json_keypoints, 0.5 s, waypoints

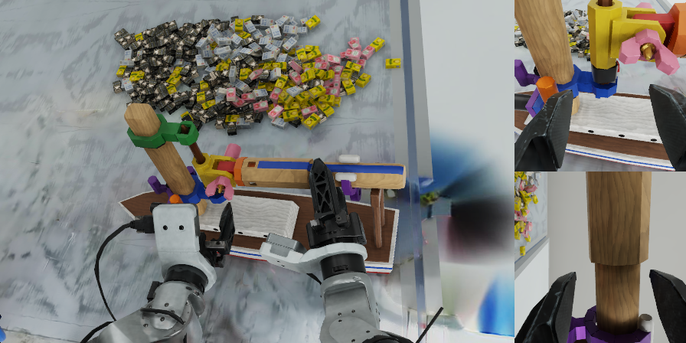R 353 -115 173, 96 23 14, -16 10 98, 52. L 320 43 139, 97 4 -26, 4 -100 -1, 53. Camera 0 -198 717, 53 25 -81, 14 -97 -21
{"right": {"points": [237.4, -142.5, 156.7, 358.9, -118.4, 138.0, 347.1, -111.4, 208.6]}, "left": {"points": [203.8, 38.2, 170.0, 320.9, 6.4, 138.6, 318.3, 79.0, 139.2]}}

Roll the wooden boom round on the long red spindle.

{"right": {"points": [238.3, -142.0, 157.9, 355.4, -115.2, 166.4, 351.9, -113.4, 186.0]}, "left": {"points": [203.8, 37.9, 170.2, 321.0, 6.0, 138.8, 318.2, 79.3, 139.3]}}
